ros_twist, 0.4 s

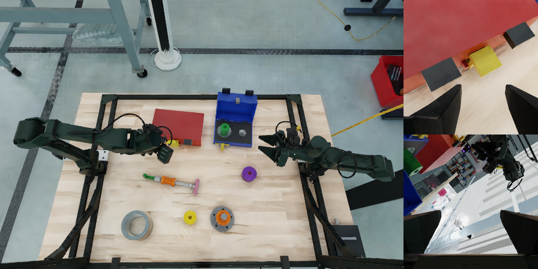R 56 -224 181, 28 96 -2, -77 23 59, 80. L 79 165 95, 37 -47 -80, -59 -78 18, 39. Camera -304 10 1007, 43 -1 -90, 0 -100 1

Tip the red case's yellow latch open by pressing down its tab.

right_twist: {linear: {x: 0.000, y: 0.000, z: 0.000}, angular: {x: 0.00, y: 0.00, z: 0.00}}
right_gripper: {position: 0.080}
left_twist: {linear: {x: 0.026, y: -0.076, z: -0.024}, angular: {x: 0.58, y: 0.38, z: 1.01}}
left_gripper: {position: 0.012}
